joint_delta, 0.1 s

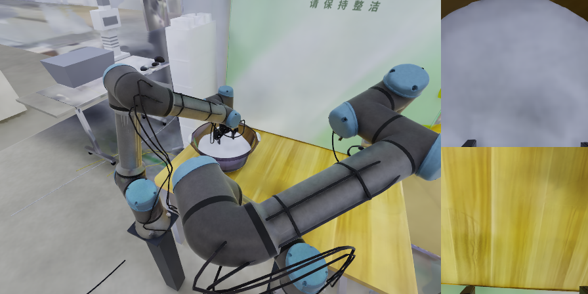R joints 46 -127 110 -94 -70 -42, 373 -357 436, 48 0 -88, -2 100 -1, 87. L joints 65 -77 107 -121 -90 -80, 542 195 130, 0 0 -100, -82 58 0, 87. Camera -330 -189 886, 69 33 -64, 43 -90 -1

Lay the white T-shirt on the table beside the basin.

L501503506493500501500
